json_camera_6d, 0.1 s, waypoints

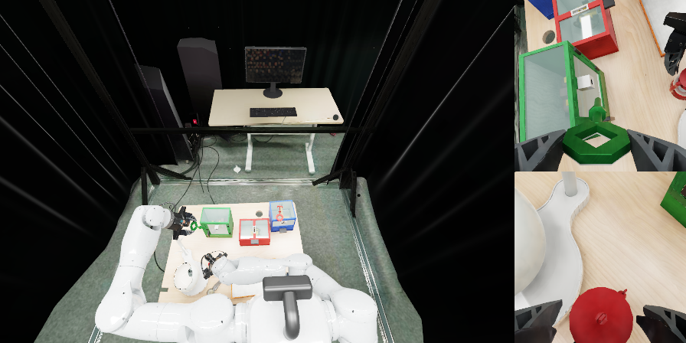R -237 490 1122, -42 25 87, 65 -59 48, 59. L -311 266 1036, 44 38 81, -15 92 -35, 42. Camera 1274, -1 -64 -77
{"right": {"position": [-0.237, 0.490, 1.122], "rotation": [-0.640, -0.764, -0.085, 0.646, -0.594, 0.480], "gripper": 0.059}, "left": {"position": [-0.311, 0.266, 1.036], "rotation": [0.887, -0.034, -0.461, -0.148, 0.924, -0.354], "gripper": 0.042}}

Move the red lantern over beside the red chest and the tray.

{"right": {"position": [-0.237, 0.491, 1.122], "rotation": [-0.640, -0.764, -0.082, 0.646, -0.593, 0.481], "gripper": 0.018}, "left": {"position": [-0.312, 0.266, 1.036], "rotation": [0.884, -0.041, -0.466, -0.141, 0.926, -0.349], "gripper": 0.000}}
